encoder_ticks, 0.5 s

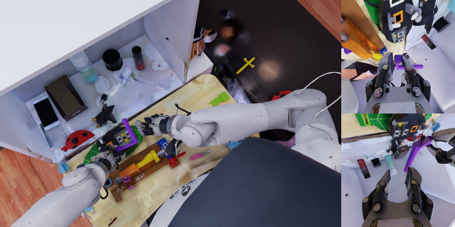R joints -60 -44 19 -116 169 -42 -14, 405 -28 191, 61 48 -63, -27 88 40, 40. L joints 17 -47 33 -102 -117 -1 12, 387 97 140, 35 -52 -78, 88 -8 46, 20. Camera 131 39 1150, 25 -17 -95, -57 -82 0
1363,1552,2267,728,3974,1567,1892,40,2238,1518,2425,889,714,2037,2184,20

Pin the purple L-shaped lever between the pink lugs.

1301,1534,2336,728,3910,1576,1840,41,2277,1476,2393,921,675,1989,2204,0
